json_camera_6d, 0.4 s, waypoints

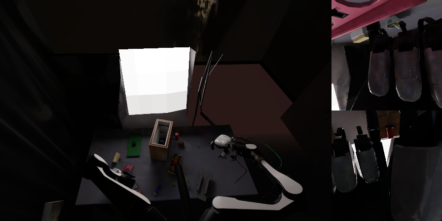R 342 284 1040, -37 76 54, 47 65 -59, 54, tips 16 109 75, 17 31 81, 19 75 9, 38 72 0, 53 70 -9. L -305 480 1080, 23 26 94, -93 -21 29, 63, tips 26 -118 71, 27 -30 75, 21 -77 4, 37 -74 -6, 52 -73 -17. Camera 1165, 1 -67 -74
{"right": {"position": [0.342, 0.284, 1.040], "rotation": [0.799, -0.031, 0.601, 0.471, 0.654, -0.592], "gripper": 0.054, "thumb": [0.016, 0.109, 0.075], "index": [0.017, 0.031, 0.081], "middle": [0.019, 0.075, 0.009], "ring": [0.038, 0.072, 0.000], "little": [0.053, 0.070, -0.009]}, "left": {"position": [-0.305, 0.480, 1.080], "rotation": [-0.278, 0.940, -0.197, -0.932, -0.214, 0.293], "gripper": 0.063, "thumb": [0.026, -0.118, 0.071], "index": [0.027, -0.030, 0.075], "middle": [0.021, -0.077, 0.004], "ring": [0.037, -0.074, -0.006], "little": [0.052, -0.073, -0.017]}}

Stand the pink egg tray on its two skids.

{"right": {"position": [0.269, 0.288, 1.002], "rotation": [0.756, 0.239, 0.609, 0.310, 0.689, -0.655], "gripper": 0.060, "thumb": [0.016, 0.109, 0.075], "index": [0.017, 0.031, 0.081], "middle": [0.019, 0.075, 0.009], "ring": [0.038, 0.072, 0.000], "little": [0.053, 0.070, -0.009]}, "left": {"position": [-0.194, 0.450, 1.065], "rotation": [0.041, 0.984, -0.175, -0.746, 0.147, 0.650], "gripper": 0.019, "thumb": [0.026, -0.118, 0.071], "index": [0.027, -0.030, 0.075], "middle": [0.021, -0.077, 0.004], "ring": [0.037, -0.074, -0.006], "little": [0.052, -0.073, -0.017]}}
